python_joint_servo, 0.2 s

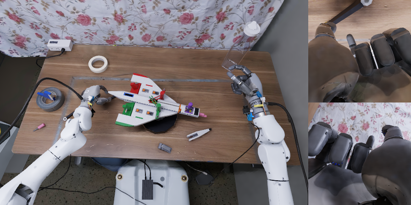R joints -67 -37 14 -109 38 -5 11, 593 -302 332, 45 89 12, -87 40 28, 23, tips -38 -151 232, -34 -181 233, -13 -144 135, 8 -147 132, 28 -154 129. L joints 43 54 36 -107 10 38 3, 609 257 55, 22 -30 -93, 84 54 3, 28, tips -60 147 225, -60 184 225, -25 147 126, -5 154 128, 13 161 121. Camera 149 4 947, 43 0 -90, 2 -100 1
right.servo_j([-1.169, -0.651, 0.246, -1.898, 0.663, -0.088, 0.190])
right.gripper.move(0.023)
right.move_thumb(-0.038, -0.151, 0.232)
right.move_index(-0.034, -0.181, 0.233)
right.move_middle(-0.013, -0.144, 0.135)
right.move_ring(0.008, -0.147, 0.132)
right.move_little(0.028, -0.154, 0.129)
left.servo_j([0.750, 0.937, 0.629, -1.868, 0.172, 0.657, 0.058])
left.gripper.move(0.028)
left.move_thumb(-0.060, 0.147, 0.225)
left.move_index(-0.060, 0.184, 0.225)
left.move_middle(-0.025, 0.147, 0.126)
left.move_ring(-0.005, 0.154, 0.128)
left.move_little(0.013, 0.161, 0.121)

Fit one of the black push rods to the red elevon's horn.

right.gripper.move(0.026)
right.move_thumb(-0.037, -0.151, 0.231)
right.move_index(-0.034, -0.180, 0.233)
left.servo_j([0.746, 0.931, 0.636, -1.854, 0.176, 0.650, 0.061])
left.gripper.move(0.030)
left.move_index(-0.059, 0.183, 0.225)
